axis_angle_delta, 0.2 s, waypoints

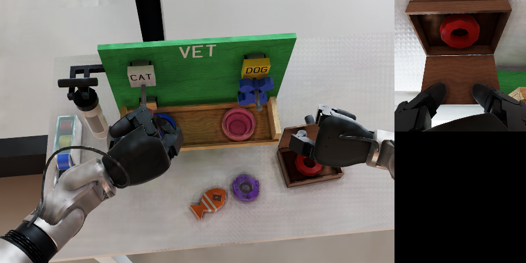R 361 -191 86, 64 6 -76, -8 100 1, 33, tips -12 62 129, -13 103 126, -47 42 59. L 359 110 185, 93 0 -38, -2 -100 -3, 32, tips 7 64 125, 9 104 132, 45 42 55. Camera 51 56 776, 43 -4 -90, -10 -100 0

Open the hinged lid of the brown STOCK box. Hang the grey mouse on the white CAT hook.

right position: 0.0 0.0 0.0; gripper: 4.0; thumb: 0.0 0.1 0.0; index: 0.0 0.0 0.0; middle: 0.0 0.0 0.0
left position: 0.7 0.0 0.1; rotation: -0.81 0.50 0.31 0.7; gripper: 1.3; thumb: 0.0 -0.1 0.0; index: 0.0 0.1 0.0
